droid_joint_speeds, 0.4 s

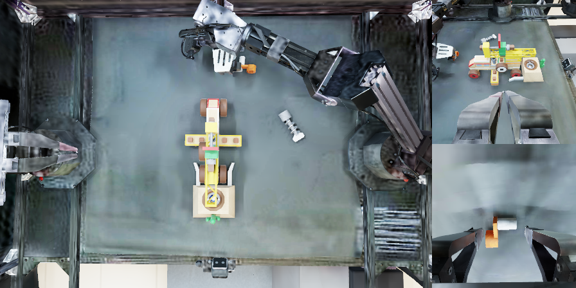R joints -30 54 -48 -9 104 -24, 275 -51 40, -4 -39 -92, 100 -10 0, 53. L joints 0 -62 41 0 59 0, 0 257 310, -1 -79 -61, -100 2 0, 0. Camera -1 1 700, 4 2 -100, 1 -100 -2

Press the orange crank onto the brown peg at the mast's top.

[-0.02, -0.01, 0.18, 0.01, -0.16, 0.03, 0.11, 0.00, 0.00, 0.00, 0.00, 0.00, 0.00, 1.00]
